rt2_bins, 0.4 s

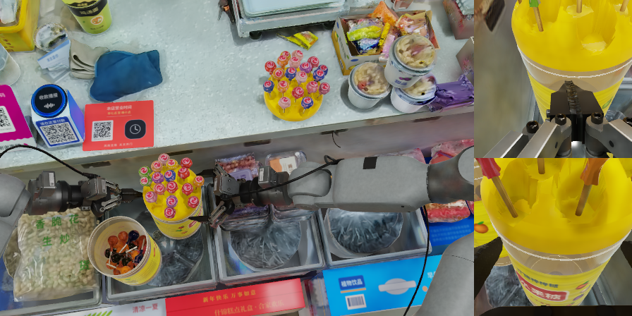R 429 118 -109, 19 87 -45, 98 -22 -1, 100. L 447 232 -97, 6 -83 -55, -100 -7 0, 0. Camera 105 51 925, 37 -5 -93, -14 -99 0

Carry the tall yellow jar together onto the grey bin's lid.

0 129 125 120 126 130 126 0 131 132 125 129 127 130 255
